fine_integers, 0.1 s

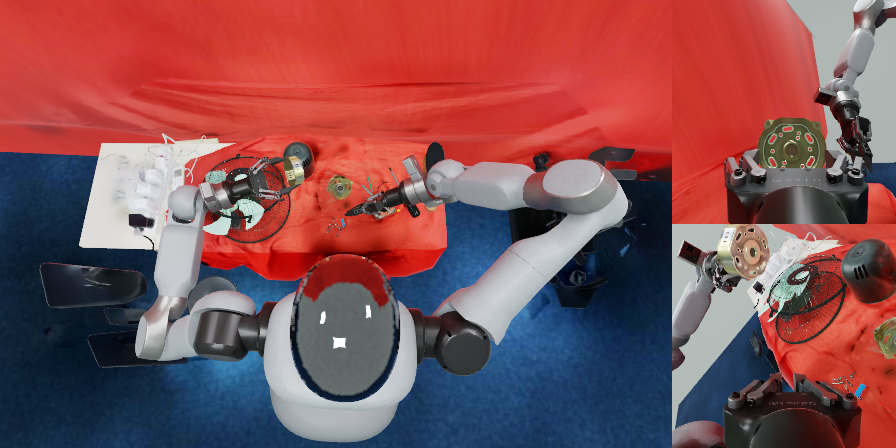R 349 -11 195, -16 83 -54, 64 -33 -69, 15. L 428 146 285, 37 -93 5, -91 -37 -17, 78. Camera -33 10 1287, 30 1 -95, 5 -100 0
34881,-1054,19453,-19823,-8348,-2418,1465,42759,14607,28538,13877,-11208,16300,7789

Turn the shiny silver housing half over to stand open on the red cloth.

33976,-1624,18644,-20685,-9958,-2641,1407,42746,14583,28526,13875,-11210,16289,5030
